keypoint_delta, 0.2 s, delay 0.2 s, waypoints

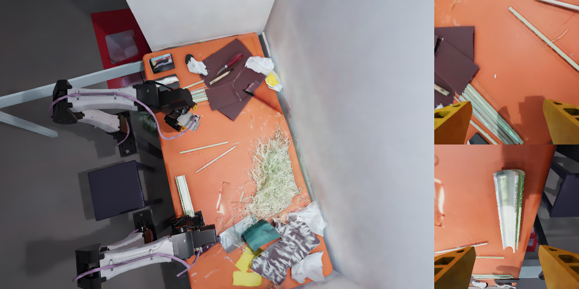R -114 956 -105, -8 95 30, -96 0 -27, 63. L -116 914 285, 40 91 1, -51 23 -83, 72. Camera 1067, 0 98 19, 100 0 0

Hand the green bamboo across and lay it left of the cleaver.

done
